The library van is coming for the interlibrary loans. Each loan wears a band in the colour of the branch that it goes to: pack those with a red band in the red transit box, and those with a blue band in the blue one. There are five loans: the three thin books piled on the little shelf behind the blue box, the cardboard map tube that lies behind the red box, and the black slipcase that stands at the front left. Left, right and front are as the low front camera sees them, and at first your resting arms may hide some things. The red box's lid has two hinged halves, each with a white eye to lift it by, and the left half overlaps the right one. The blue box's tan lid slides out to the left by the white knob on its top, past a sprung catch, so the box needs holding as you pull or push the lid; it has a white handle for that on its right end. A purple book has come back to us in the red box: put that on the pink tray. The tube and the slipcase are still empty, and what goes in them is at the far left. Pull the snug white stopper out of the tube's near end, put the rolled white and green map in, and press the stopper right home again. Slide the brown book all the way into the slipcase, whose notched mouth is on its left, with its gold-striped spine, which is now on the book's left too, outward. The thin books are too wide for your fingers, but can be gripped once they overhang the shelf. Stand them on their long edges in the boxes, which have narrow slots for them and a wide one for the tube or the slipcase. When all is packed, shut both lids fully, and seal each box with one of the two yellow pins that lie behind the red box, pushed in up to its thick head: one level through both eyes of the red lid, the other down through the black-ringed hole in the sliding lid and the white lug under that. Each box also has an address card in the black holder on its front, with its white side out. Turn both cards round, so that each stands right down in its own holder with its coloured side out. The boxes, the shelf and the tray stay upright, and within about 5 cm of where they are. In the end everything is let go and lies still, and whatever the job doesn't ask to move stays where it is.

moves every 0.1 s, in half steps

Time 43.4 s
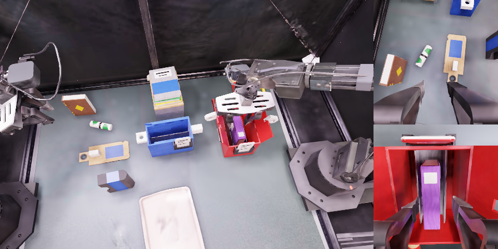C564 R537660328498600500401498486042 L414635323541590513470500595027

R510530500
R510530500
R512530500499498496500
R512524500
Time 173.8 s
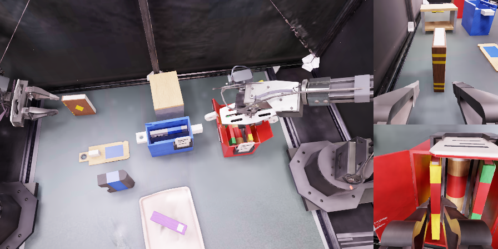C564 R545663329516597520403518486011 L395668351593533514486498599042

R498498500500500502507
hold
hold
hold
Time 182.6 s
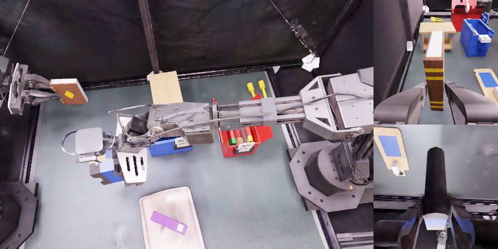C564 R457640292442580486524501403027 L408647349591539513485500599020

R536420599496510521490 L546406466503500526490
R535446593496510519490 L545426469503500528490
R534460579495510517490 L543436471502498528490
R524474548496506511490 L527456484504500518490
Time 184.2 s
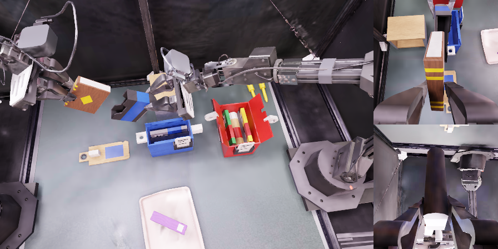C564 R473628328406532486517505402027 L438613326551586509485499599020

R512506520487502519490 L534480507505498505490
R508512511490502510490 L529486511
R505510503493502504490 L525492513
R502510500 L523494514
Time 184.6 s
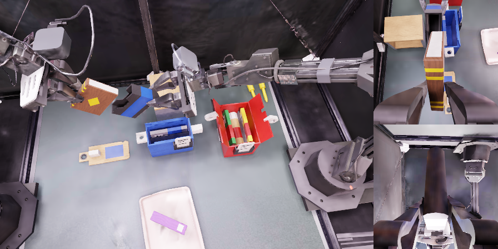C564 R474628330404525486515503401027 L441614325548587509486498599020

R502510500 L523494514505498497490
R502510498 L522494516504498497490
R502510500 L521494514504498497490
R502508500 L521490514505498495490
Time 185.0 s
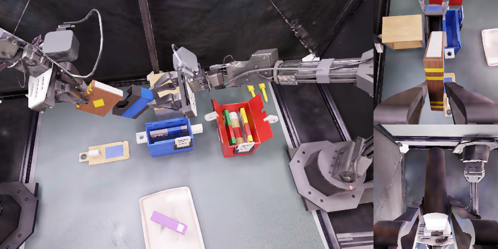C564 R474629330404525486515502401027 L444616326548588508486499599020

R500504500 L517486515507498495490
R500504502 L513486514505498495490
L509484515505498495490
L509486513505498495490
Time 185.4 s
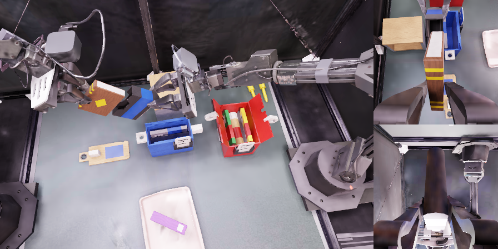C564 R474629330404525485515501401027 L444616326548587509486498599020

L509484513505498495490
L509484513503498495490
L506486509
L504492507
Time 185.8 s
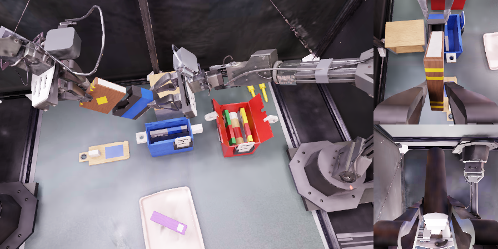C564 R474629330404525486515501401027 L445615327549586510486497599020

L501496506
L501496504
hold
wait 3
L502504500504498501490
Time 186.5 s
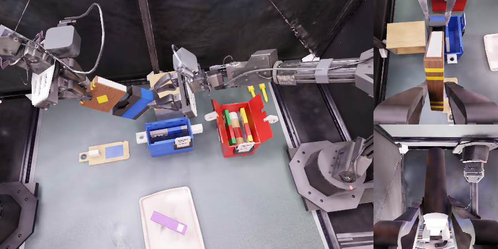C564 R474629330404525486515501401027 L446615327550586510485497599020

L508508498508498500490
L511512496510500500490
L508512490508502500490
L504510487
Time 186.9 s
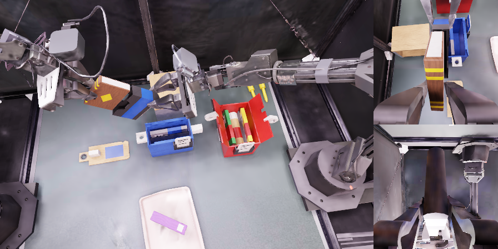C564 R474629330404525486515501401027 L447615329550585516484491598020

L498506490
L498506490
L496504491
L496504491
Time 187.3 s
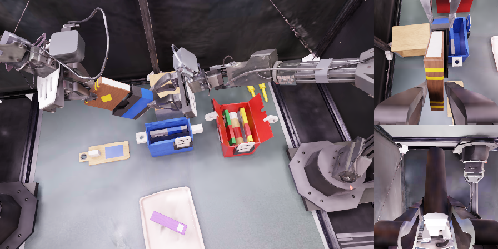C564 R474629330404525486515501401027 L447616328550585516484491598020

L498504492
L499504494
hold
hold
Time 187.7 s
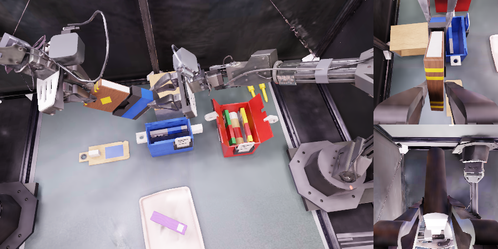C564 R474629330404525486515501401027 L447616327550585516484491598020

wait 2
L507506503
L515512503498500502490
L529526502
L540536506
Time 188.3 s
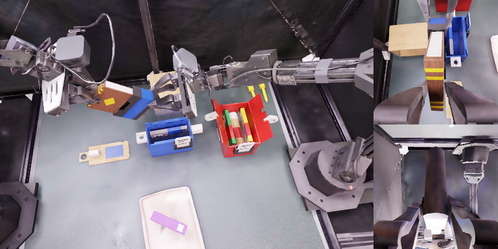C564 R474630330404526486515501401027 L449618327549586516484491598020

L544536508
L542534506
R500496498 L536528505
R500496498 L525518503
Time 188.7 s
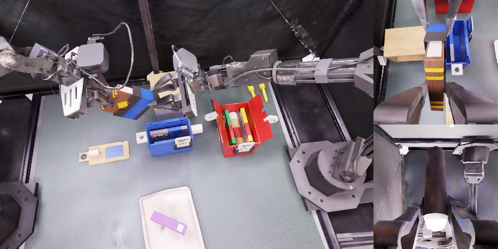C564 R474630330404526486515501401027 L455623329549586516484491598020

L521514502
R500496498 L519514502
R500496500 L521516502
R500494500 L519514502
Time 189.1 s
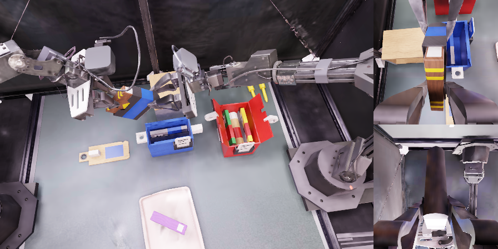C564 R474630330404526486515501401027 L458625329549586516484491598020

L519512502
L519514502
L517512503
L513506502
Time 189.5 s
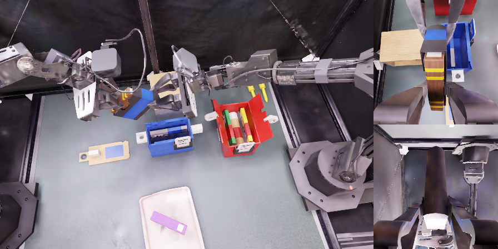C564 R474630330404526486515501401027 L460627329549586516484491598020

L508506500
L506502501
L506502501
L504502501
